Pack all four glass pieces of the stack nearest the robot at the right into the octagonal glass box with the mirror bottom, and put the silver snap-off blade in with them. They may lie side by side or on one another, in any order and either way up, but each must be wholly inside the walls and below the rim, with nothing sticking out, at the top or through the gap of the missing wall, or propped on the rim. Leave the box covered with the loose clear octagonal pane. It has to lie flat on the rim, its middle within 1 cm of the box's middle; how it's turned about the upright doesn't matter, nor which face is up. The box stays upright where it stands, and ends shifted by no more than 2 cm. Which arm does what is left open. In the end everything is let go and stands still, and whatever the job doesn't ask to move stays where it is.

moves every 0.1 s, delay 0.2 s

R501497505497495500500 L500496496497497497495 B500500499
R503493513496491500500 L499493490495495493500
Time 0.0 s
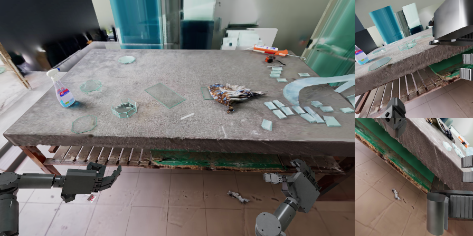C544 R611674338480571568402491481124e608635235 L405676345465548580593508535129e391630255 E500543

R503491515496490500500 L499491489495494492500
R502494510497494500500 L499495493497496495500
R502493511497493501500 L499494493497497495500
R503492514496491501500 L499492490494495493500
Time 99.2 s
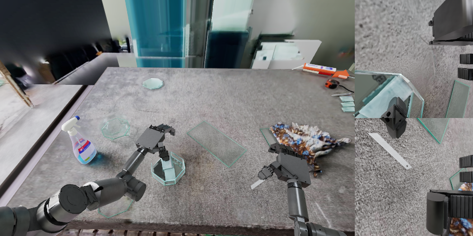C543 R602666349480593532422505437122e568622227 L484674383535594498503501600124e432604288 E500543

L501506500
L500505500
L501503499
L500501500
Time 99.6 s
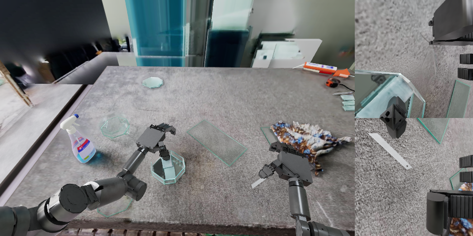C543 R601664347480593532423505437122e568623224 L483673380536593499502501600124e432604284 E500543

hold
L499501500
L500501499
L501502497e505504493
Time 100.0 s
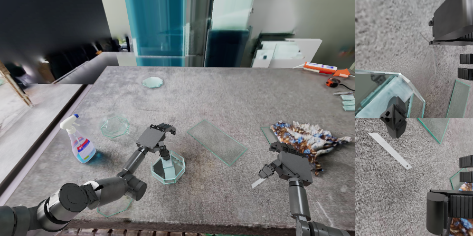C543 R600664347480593532423505437122e568623224 L483673380536593499502500600124e432604284 E500543

L502502497e504503494
L502501498
L502502498
L502502498
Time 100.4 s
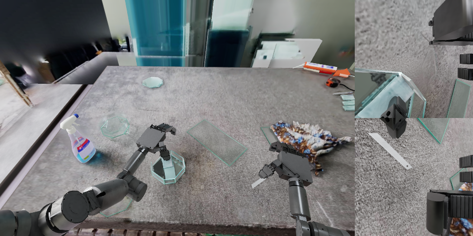C543 R600664347480593532423505437122e568623224 L484673380535594499502501600123e434606281 E500543

L502501498
L502501498
L501501498
L501501498
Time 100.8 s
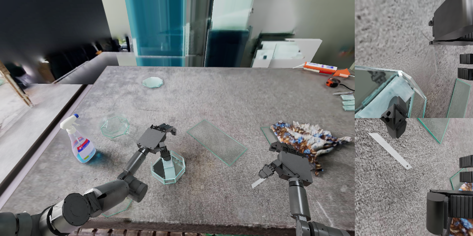C543 R600664347480593532423505437122e568623224 L484673379535594499501500600122e435606279 E500543

L502502498e503499500
L502502498e502498501
L502501498
L502501498
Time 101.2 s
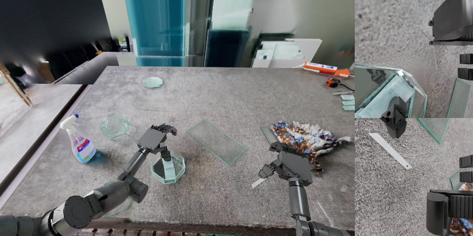C543 R600664347480593532423505437122e568623224 L485673378535594499502500600122e436607278 E500543

L501502499
hold
hold
hold
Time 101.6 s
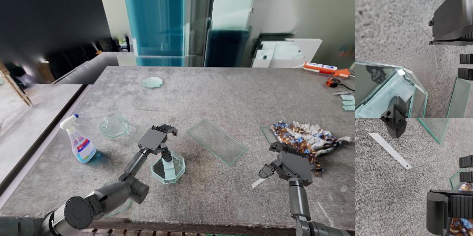C543 R600664347480593532423505437122e568623224 L486673378535594499502501600122e437606278 E500543

L500500500
hold
hold
hold
